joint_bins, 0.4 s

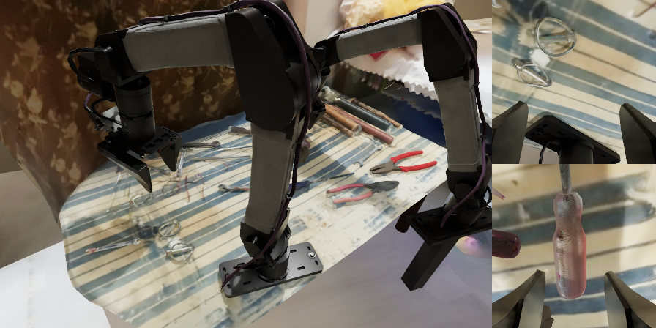R joints 30 119 96 -46 8 22, 397 -15 60, 36 5 -93, 12 -99 0, 41. L joints 45 88 75 -69 0 1, 185 414 140, 11 10 -99, 69 -72 0, 66. Camera -286 367 523, 75 -22 -63, -28 -96 0

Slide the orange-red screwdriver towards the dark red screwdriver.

126 75 87 158 139 114 123 128 128 128 128 128 128 195
